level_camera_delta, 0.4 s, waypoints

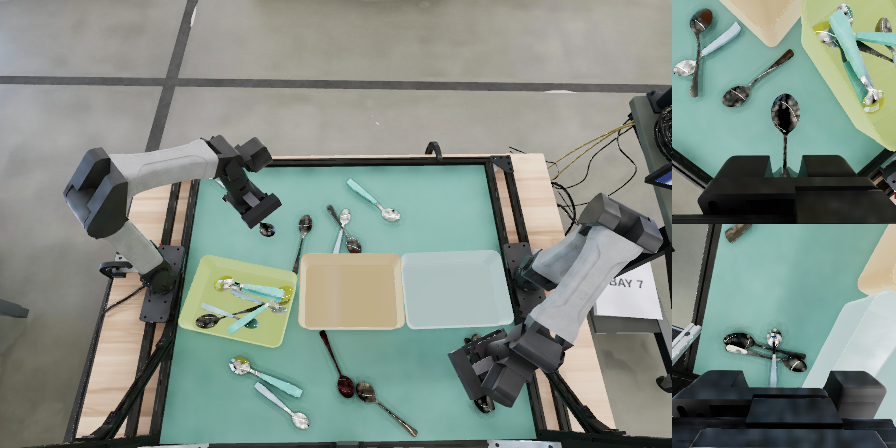R 350 932 116, -10 99 3, -39 -7 92, 37. L -241 933 482, 16 98 -14, -74 2 -67, 6. Camera 1019, -1 91 42, 100 1 0

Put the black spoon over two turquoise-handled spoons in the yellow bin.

R540525490500504503499 L500500500500500500494
